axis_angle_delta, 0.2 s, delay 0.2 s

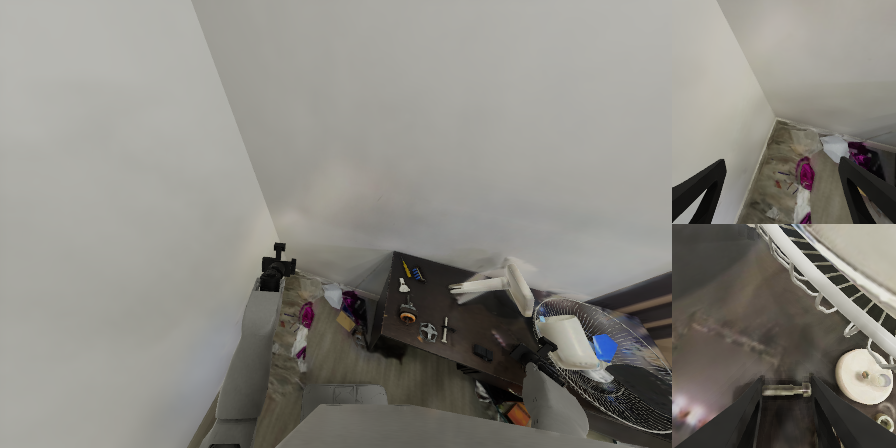R 286 -729 16, 46 -49 -74, -73 -68 0, 38. L 591 300 219, 78 10 -62, 0 -99 -16, 89. Base. Camera 158 59 958, 66 0 -75, 1 -100 0

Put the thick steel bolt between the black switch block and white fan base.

right position: 0.4 0.1 1.1; rotation: -0.47 -0.47 0.75 0.8; gripper: 0.0
